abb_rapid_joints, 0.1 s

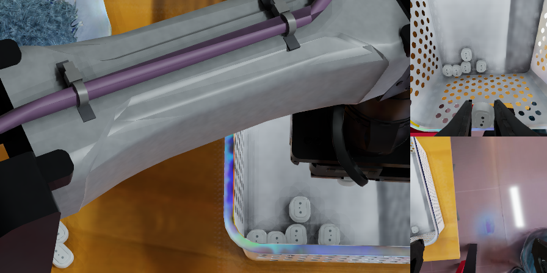R joints -12 75 90 -79 -6 -12, 273 -270 300, 45 1 -89, 2 -100 0, 90. L joints -47 114 101 -77 2 -60, 254 -52 142, -3 -2 -100, 23 -97 1, 18. Camera 25 -6 770, 33 10 -94, 29 -96 0
T_ROB_R: MoveAbsJ [-12.5,74.7,89.7,-79.3,-6.1,-12.3], vmax, fine, tool0;
T_ROB_R: g_MoveTo 89.6;
T_ROB_L: MoveAbsJ [-47.2,113.8,100.9,-77.2,1.9,-60.2], vmax, fine, tool0;
T_ROB_L: g_MoveTo 17.6;

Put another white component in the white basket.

T_ROB_L: MoveAbsJ [-47.8,115.0,103.1,-79.0,0.8,-63.0], vmax, fine, tool0;
T_ROB_L: g_MoveTo 4.4;
